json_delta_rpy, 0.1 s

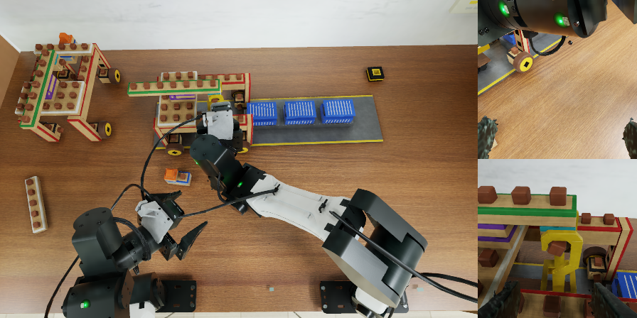R 402 97 178, 95 13 -28, 13 -99 -4, 48. L 175 148 189, 61 -67 -42, -73 -68 2, 85. Camera 60 36 785, 36 1 -93, 0 -100 -1

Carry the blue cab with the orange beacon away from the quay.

{"right": {"position": {"x": 0.7, "y": 0.0, "z": -4.8}, "rotation": {"roll": -0.5, "pitch": 0.4, "yaw": -0.1}, "grip": 0.52}, "left": {"position": {"x": 5.3, "y": 6.5, "z": -9.1}, "rotation": {"roll": 1.2, "pitch": 3.8, "yaw": 3.0}}}
